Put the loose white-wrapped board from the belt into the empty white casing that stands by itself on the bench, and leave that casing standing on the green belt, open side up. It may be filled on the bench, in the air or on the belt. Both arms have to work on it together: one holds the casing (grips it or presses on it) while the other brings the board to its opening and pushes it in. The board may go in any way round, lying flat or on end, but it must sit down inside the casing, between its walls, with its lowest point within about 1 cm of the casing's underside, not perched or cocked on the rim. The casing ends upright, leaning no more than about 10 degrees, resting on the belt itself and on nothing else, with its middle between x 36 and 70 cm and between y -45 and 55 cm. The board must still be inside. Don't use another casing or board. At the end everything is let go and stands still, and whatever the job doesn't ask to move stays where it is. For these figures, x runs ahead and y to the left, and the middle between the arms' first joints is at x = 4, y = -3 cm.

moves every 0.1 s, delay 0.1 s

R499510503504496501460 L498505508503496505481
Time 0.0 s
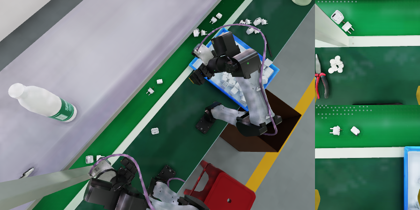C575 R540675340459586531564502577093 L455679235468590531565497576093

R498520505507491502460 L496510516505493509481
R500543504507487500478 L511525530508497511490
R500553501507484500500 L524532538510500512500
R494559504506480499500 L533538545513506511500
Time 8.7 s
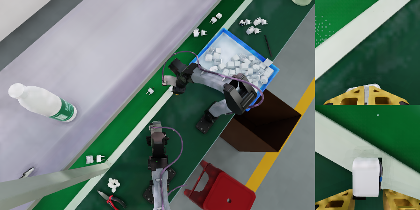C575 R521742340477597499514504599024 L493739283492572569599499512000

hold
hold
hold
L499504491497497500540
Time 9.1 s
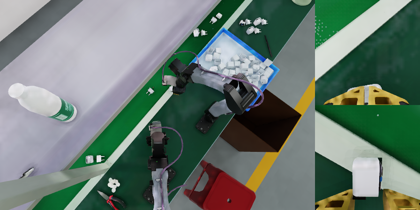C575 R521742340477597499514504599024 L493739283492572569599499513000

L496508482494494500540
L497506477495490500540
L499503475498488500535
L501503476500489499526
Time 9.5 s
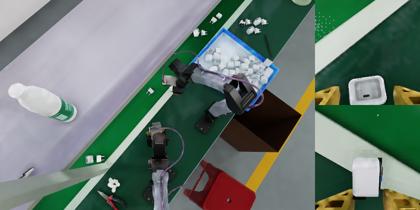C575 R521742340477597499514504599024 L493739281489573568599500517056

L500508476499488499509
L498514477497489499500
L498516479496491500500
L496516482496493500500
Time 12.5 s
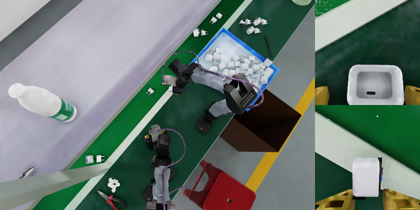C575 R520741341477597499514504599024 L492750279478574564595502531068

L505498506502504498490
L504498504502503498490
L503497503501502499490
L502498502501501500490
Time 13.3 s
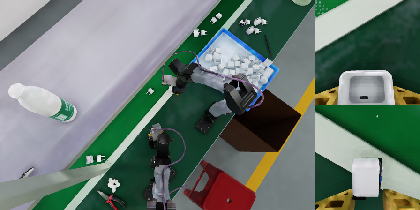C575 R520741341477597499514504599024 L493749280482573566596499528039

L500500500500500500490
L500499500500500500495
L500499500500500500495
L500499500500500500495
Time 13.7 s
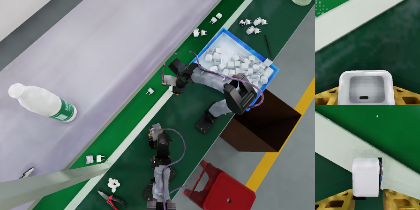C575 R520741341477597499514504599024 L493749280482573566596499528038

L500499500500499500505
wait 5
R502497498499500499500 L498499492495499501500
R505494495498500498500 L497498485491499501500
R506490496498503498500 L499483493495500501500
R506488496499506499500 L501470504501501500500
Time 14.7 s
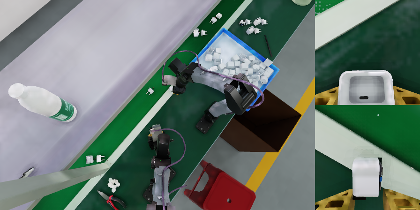C575 R521740340477597499514504599024 L493749279482575564596500528038

R514491488499515498500 L503470510504504500500
R523493479499524497500 L504476510504507500500
R528496471498534495500 L505487507502511501500
R533503464496541491500 L505491507502513501500
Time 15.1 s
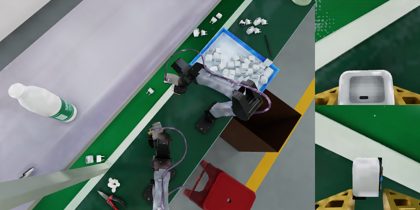C575 R524733337473596504529504596024 L493740282483571568597499525038

R529505466493544487500 L506490509503514501500
R525505472492546484500 L507489512505515501500
R519503478491547482500 L508488514507516500500
R514498482491547482500 L508487517508516500500
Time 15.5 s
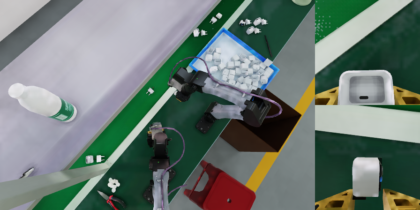C575 R528732327482598504557507582024 L493740282489572569599500516038

R506493486490546482500 L509488518508516500500
R504492487488545483500 L510490518508517501500
R503493486485544483500 L510492518508517500500
R501493483482543485500 L509491518508517500500
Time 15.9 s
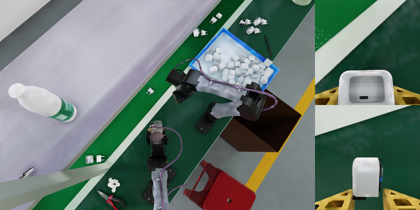C575 R527728324496600497588505548024 L494739285498569572600499504038

R497493480479541487500 L509492519508517500500
R495493479476541489500 L510491519509517500500
R492492480474540492500 L511490520509518500500
R490492481472540494500 L510488521510518500500
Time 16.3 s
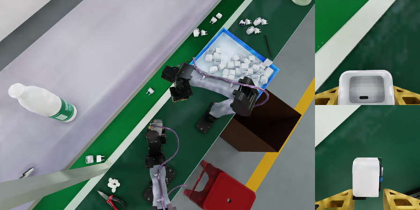C575 R524725321498598481598506517024 L495740287506568573600498493038

R487491480470538497500 L510488521510519500500
R483490480469536500500 L511487522511519500500
R481487478466533503500 L512487523511520500500
R480485476464530506500 L513488523511521499500
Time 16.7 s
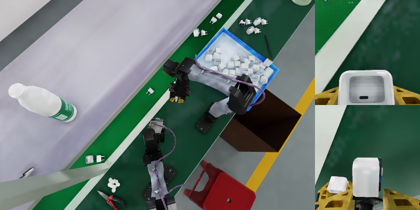C575 R519722318484590460598509481024 L497741290516566573598498480038

R476486475462523509500 L512490523511521499500
R473489474461516511500 L512492523510522498500
R469497476463510510500 L511493523510520498500
R465503480467507510500 L510493524509518498500
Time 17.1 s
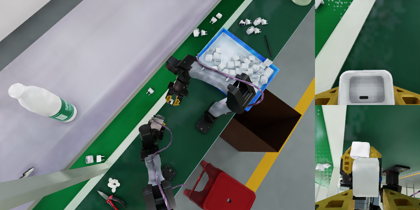C575 R513717313465572440591511459024 L498742295529563572594497465038

R469506480474504506500 L510492521509515498500
R474506477479502502500 L510492518507512498500
R483506476484501498500 L509493513506509498500
R490507480487501495500 L508494509505507499500
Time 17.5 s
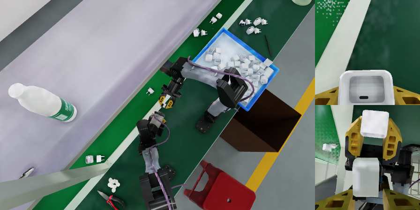C575 R504717308458556428589510455024 L500742300537561571590497456038

R496509487489502494500 L507494507505506499500
R499510490491502494500 L506495506504505499500
R501511492492502494500 L506495506504505499500
R502511492492501494500 L506495506504504499500
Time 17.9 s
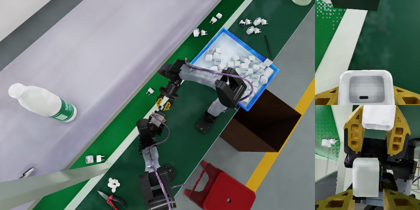C575 R501717306457553427589509455024 L500742301538560571589497455038

R503511492492501494500 L504495505503504499500
R503511492492501494500 L504496503503503499500
R503509493494501495500 L503498502
R502504496496501497500
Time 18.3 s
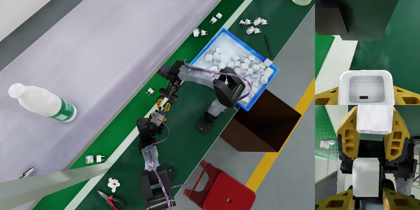C575 R502719304459551424589502454024 L501740302541557572588498452038

R500501498
L500502499
L500502498
L500502498
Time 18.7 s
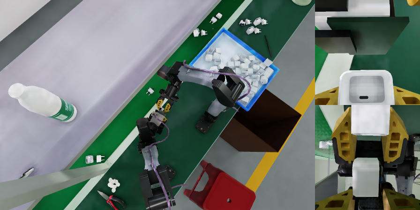C575 R502719304459550424588501453024 L501740302541556572587498451038

L500501499
L500502498
L500501499
L500501499
L500501499
L500501499
L500501499
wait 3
L500501499
hold
hold
R493506497501500502500
R486512494503501505500
R488515489501501503500
R491512488500501501500
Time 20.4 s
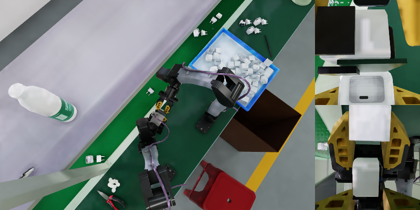C575 R501723302460550423589501454024 L501740302541556572587498451038

R492503495
R493498500500502503500
R494495503501502504500
R496495502500501503500
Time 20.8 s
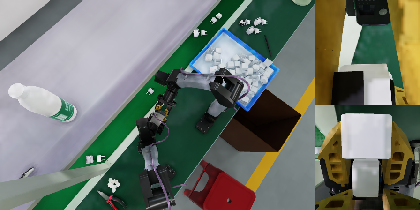C575 R500726299460550423589500454024 L501740302541556572587498451038

R497495502500501503500
R497495502
R498495502
R498496501
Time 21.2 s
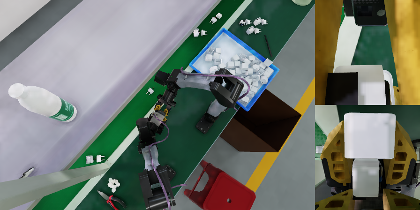C575 R499726299459550423589501454024 L501740302541557572587498451038

R499496501
R499496501
R500497501
hold
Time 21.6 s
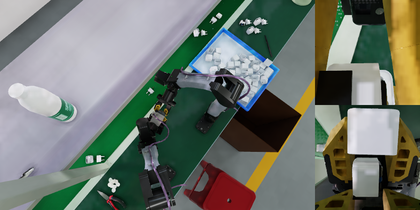C575 R499725299459549423588502453024 L501741302541557571587498451038

hold
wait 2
R502502498
R503503497
R504505497
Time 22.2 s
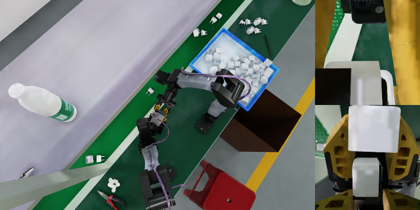C575 R499725299458549424588503453024 L501741302541557571587498451038

R503506500
R502508501
R501510502
R501510501
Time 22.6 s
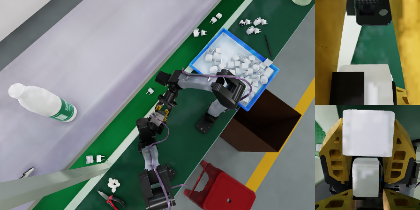C575 R500726299458549424588503453024 L501741302541557571587498451038

R501511502
R501513503
R502516503
R502518503
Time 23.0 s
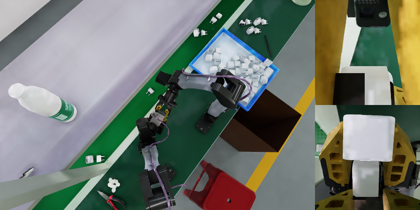C575 R500726299458549424588503453024 L501741302541557571587498451038

R502519503
R503521504
R503523504502499498500 L500498501
R503522504503499497500 L501497502
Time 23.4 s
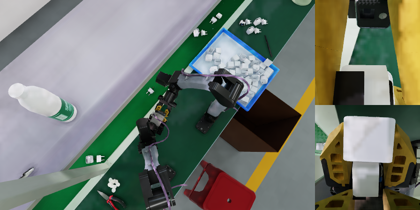C575 R500728298457546422588503453024 L501742301540558571588497452038

R503522504504499497500 L501496503
R503523504505499497500 L501495503
R503522504505499496500 L501495503
R503522504505499496500 L502494504
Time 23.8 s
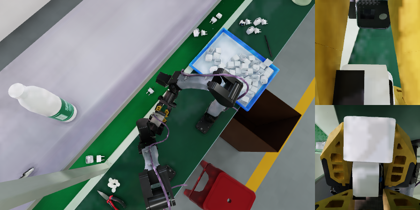C575 R500728298456545422588503453024 L501742301540559570588497453038

R503522504505499496500 L501494504
R503522505505499496500 L501494504
R500500500500500500500 L501494504
L501494504
L501494504
R500502501 L500497503
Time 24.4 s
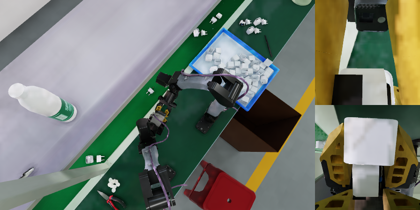C575 R500728298456544422588504453024 L501741301541557571587498451038

R500502501 L498501500
R500502500 L498501500
R501501501 L498501500
R502499502 L498501500
R502499503
R503499504
R504500503 L499502499
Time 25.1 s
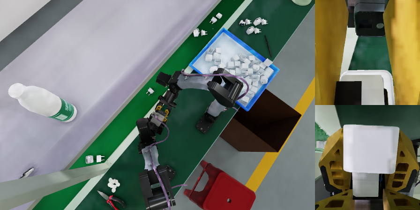C575 R500728299456544422588504453024 L501740302542556572587498451038

R504501503 L499503498
R503503502 L499504498
R504505502 L499504498
R504507502 L499504498
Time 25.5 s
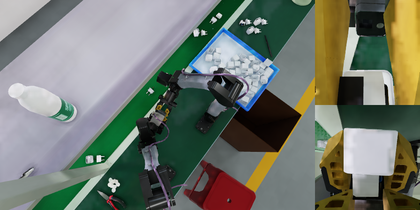C575 R500728299455544422588505452024 L501740302542556572587499451038

R504510502 L499503498
R504513502499499497500 L499503498
R504513501499499497500 L499503498
R504514501499500497500 L499503498
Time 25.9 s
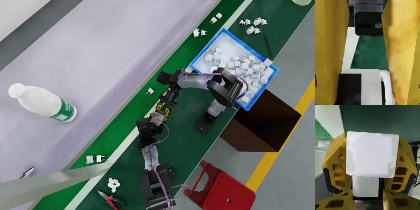C575 R500729300455544422588506453024 L501740302542556572587498451038

R504514500 L499503498
R504517501 L499503498
R504516501500500497500 L499502499
R502515501500500497500
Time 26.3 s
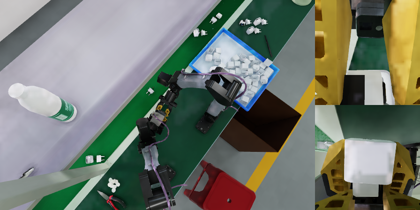C575 R501731300455544422588505452024 L501740302541556571587498451038

R502513501
R502512501
R502512501
R503511501500499497500
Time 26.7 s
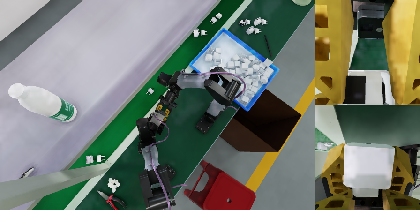C575 R500731300455543422588506452024 L501741302541557571587498452038

R503511500500499497500
R503510500500499497500
R503508500
R502505501
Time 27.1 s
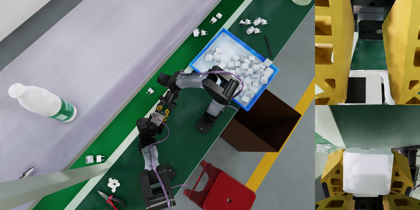C575 R501733300456543421588505453024 L501741302541557571588498452038

R502505501
R502504501
R502504501 L501498501
R502503501 L501498501
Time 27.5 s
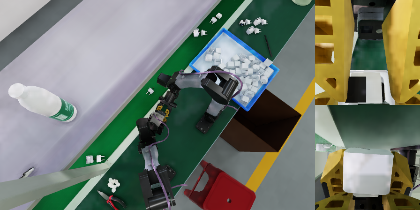C575 R501733300456543421588505453024 L501741302540558571588497452038

R502503501 L501498501
R502503501 L501498501
R502503501 L501498501
R502502500501501498514 L501498501
R501501500501501498510 L501498501
R502497502501500498505 L501498501
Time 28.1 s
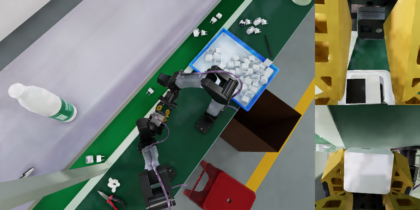C575 R501733300456543421588505453031 L501742301541558571588497452038

R503492502 L500497502
R508488509 L500497502
R511485516 L500497502
R523484526 L501497502
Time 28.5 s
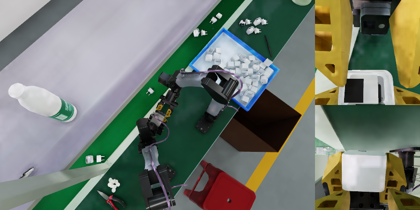C575 R503733302456545422588503452033 L501741302541558571588498452038

R533484531 L501499500
R538485527497498502500 L494510494492501499500
R538485520497496503500 L488520490484503498500
R531486510497495504500 L472518502481503500500
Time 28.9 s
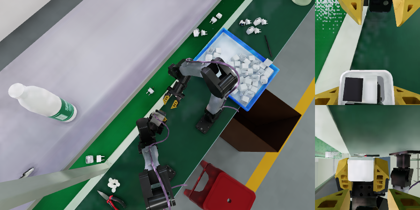C575 R513733314455548425586502449033 L501740302541557571587499451038

R524486507498495504500 L459516514480502501500
R515487504498496504500 L452512525483501504500
R508487503498497504500 L452510529485502505500
R502487501498498503500 L458515528487502505500
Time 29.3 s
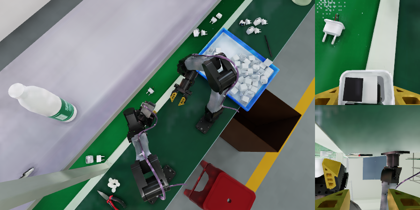C575 R522733318457547423588503452033 L485739313537564567588499452038

R498487500498500502500 L462520527489502505500
R496487500498501502500 L473531514489501503500
R494487501497501502500 L481538504489500502500
R494487501497502502500 L490539494488499500500
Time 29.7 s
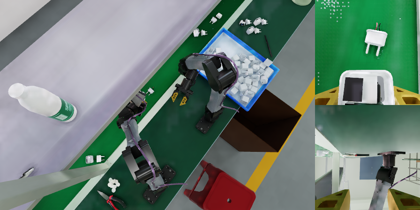C575 R523733318458547422589504455033 L472741326535566566587503451038

R494487501497502502500 L494536491489499500500
R494489500497502501500 L495528492490499500500
R495491499498502502500 L495524492491499500500
R495493500498502502500 L495520493492499501500
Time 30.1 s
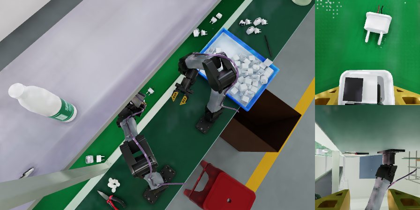C575 R523732318458546422589503455033 L472747325536568563587500450038

R496495500 L495518493492498501500
R497497501 L495516494493498501500
R498499501 L495516494493498501500
L495516494493498501500
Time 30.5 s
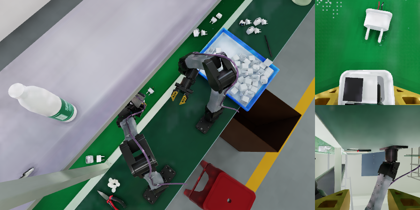C575 R522730318457544421588503453033 L472748325536569563587500450038

L495516494493498501500
L496514494493499500500
L498509495495499500500
L499505495496500499500
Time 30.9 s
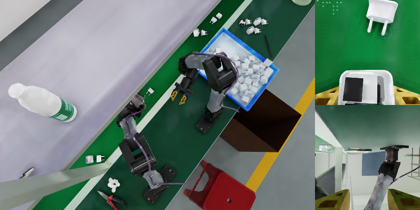C575 R522730318456544421588503453033 L471751324535572561587499451038

L501503496
L501503496
L501503497
L502502498
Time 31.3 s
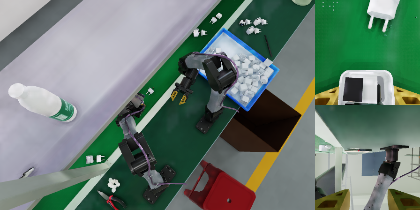C575 R522730318456544421588503453033 L471751324535572560587498451038

L502502498
L501502498
L501502499
L501502499
L501502499
L501502499
L501502499
L501501499
L501501499
L501501499
L501501499
L501501499
L501500499500500500536
L501499499500500500536
L502498498499500500522
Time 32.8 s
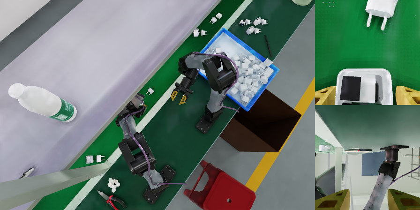C575 R522730318456544421588503453033 L471752323536573559587497451063

L501499496
L501496491497500499500
L501494486495500498500
L500485477494500497500
